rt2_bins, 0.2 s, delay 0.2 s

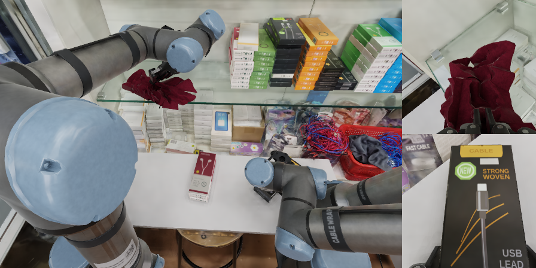R 294 -251 23, 36 -38 -85, -72 -69 0, 88. L 524 199 319, 18 67 -72, 78 -54 -31, 10. Camera -119 -6 773, 66 4 -75, 4 -100 -2

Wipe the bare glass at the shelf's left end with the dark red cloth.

0 128 128 128 128 128 128 0 128 135 128 127 127 134 254
